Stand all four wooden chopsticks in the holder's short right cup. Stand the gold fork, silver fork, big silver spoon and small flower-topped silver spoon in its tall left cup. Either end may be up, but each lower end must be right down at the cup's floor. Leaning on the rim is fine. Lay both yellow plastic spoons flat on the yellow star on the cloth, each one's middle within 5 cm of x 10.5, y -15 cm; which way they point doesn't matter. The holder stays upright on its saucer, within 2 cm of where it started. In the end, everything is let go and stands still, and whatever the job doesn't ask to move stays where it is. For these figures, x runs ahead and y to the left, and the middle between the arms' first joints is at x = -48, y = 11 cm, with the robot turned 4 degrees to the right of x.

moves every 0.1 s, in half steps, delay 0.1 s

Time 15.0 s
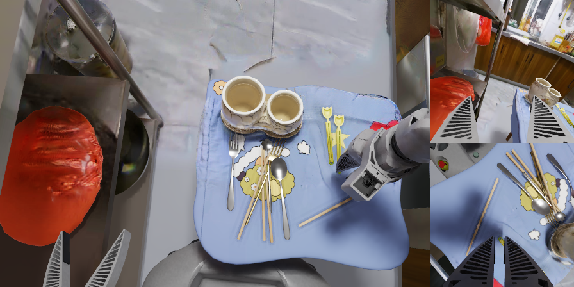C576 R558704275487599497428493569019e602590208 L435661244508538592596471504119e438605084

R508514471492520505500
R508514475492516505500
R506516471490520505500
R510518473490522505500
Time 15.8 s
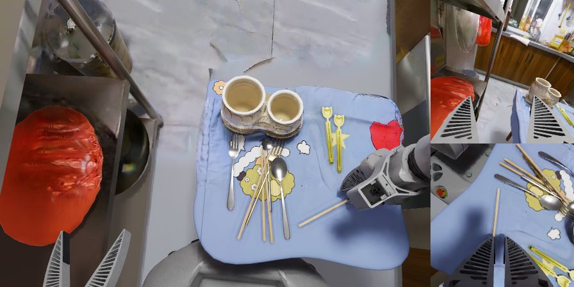C576 R560709265480597490448498585019e606593202 L435661244508538592596471504119e438605084

R501508490498506502500e504490498
R498496504500506502500
R498498498500506502500
R504504494498506500500
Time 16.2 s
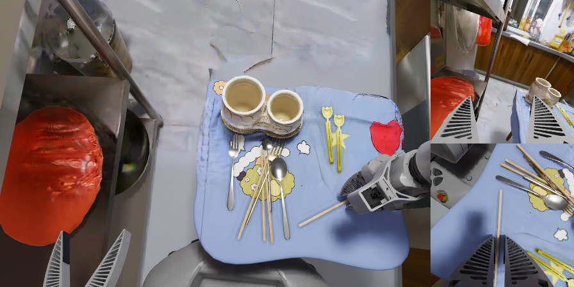C576 R560711262478597489450499587019e607592202 L435661244508538592596471504119e438605084

R502502498
hold
hold
hold
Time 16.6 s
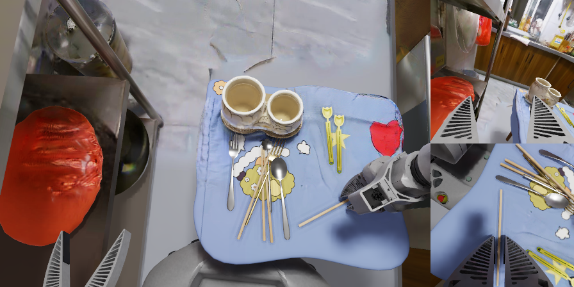C576 R561711262478597489453500588019e607593201 L435661244508538592596471504119e438605084

hold
R502506500
R502512500
R500514500
R498510500
R496510500
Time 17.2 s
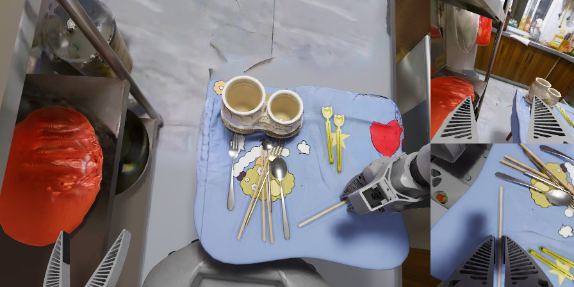C576 R561713262478597488454500589019e606593201 L435661244508538592596471504119e438605084

R496510500
R498510500
R498506500
hold
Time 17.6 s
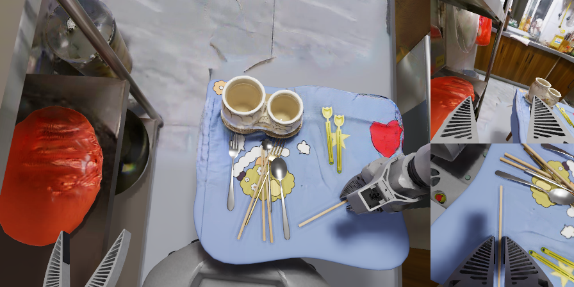C576 R561715262478597488454500589019e606594202 L435661244508538592596471504119e438605084

hold
hold
R498500500502498502482
R500500500502500500482
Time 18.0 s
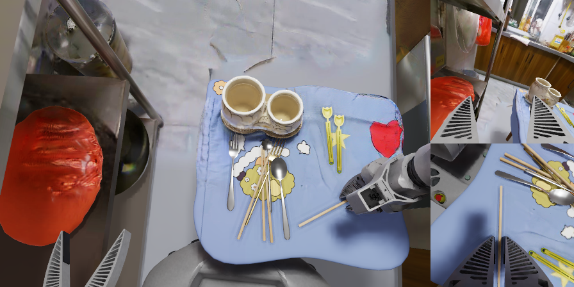C576 R561715262478597488453500588011e606594202 L435661244508538592596471504119e438605084

hold
hold
R502500504
R502490502
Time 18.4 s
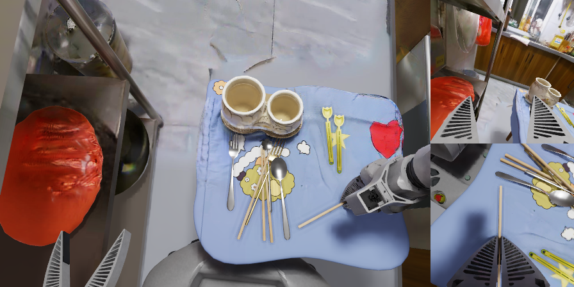C576 R560715261477597489453499588004e606594201 L435661244508538592596471504119e438605084

R502482500
R498460498
R492442499
R494458502
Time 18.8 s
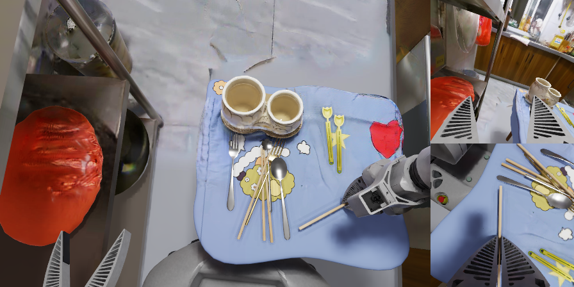C576 R560712260478597489453500588004e607593200 L435661244508538592596471504119e438605084

R496482504
R496494502
R496496500
R496496500
R496496500
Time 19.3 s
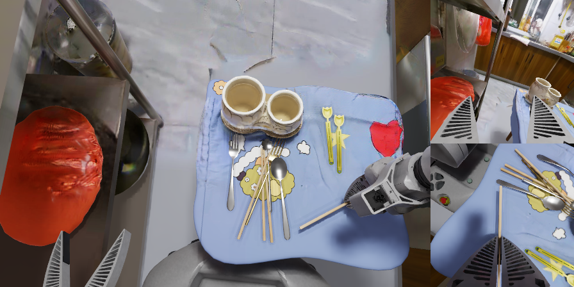C576 R560707261478597489453499588004e609590200 L435661244508538592596471504119e438605084

hold
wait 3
R498478504504492496497
R497456510507484489497
R496444520513476481497
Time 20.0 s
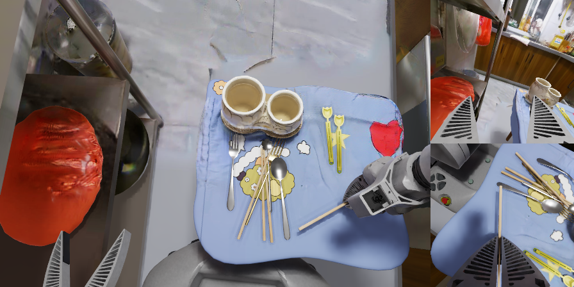C576 R559705261479597489452499588004e609589200 L435661244508538592596471504119e438605084

R492442525516472477497
R484436529518470478497
R482434532520472478497
R481432536522472478497
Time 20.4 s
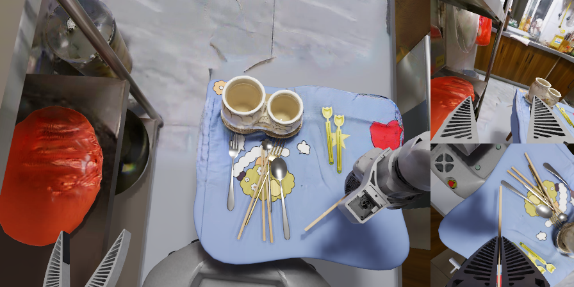C576 R557692265496600498435499576004e608580203 L435661244508538592596471504119e438605084

R479430540522470480497e484438521
R477430542523470482497e484434519
R474422554527468484497
R472426552527470486497
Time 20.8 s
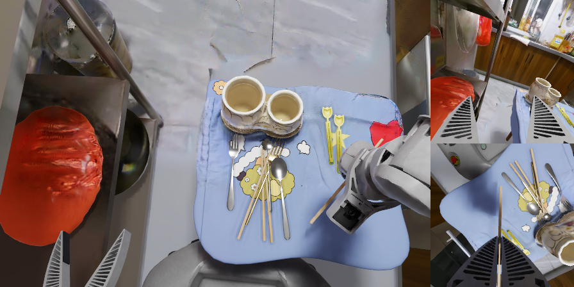C576 R553678273509599514420498560004e605570206 L435661244508538592596471504119e438605084

R474430546527470488497
R472432546527470490497e494448498
R472434548527470492497e494446495
R468428557532470493497
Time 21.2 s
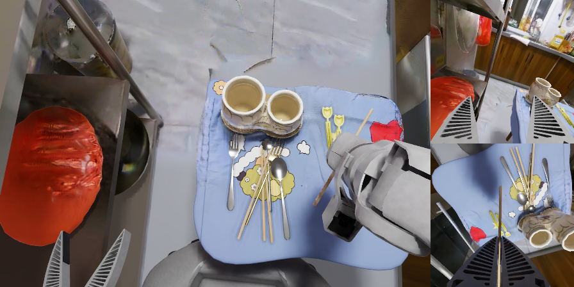C576 R548665282511593534409496542004e604562206 L435661244508538592596471504119e438605084

R468434551530470494497
R470442547528470496497
R469446545528470498497
R471454542528470502497
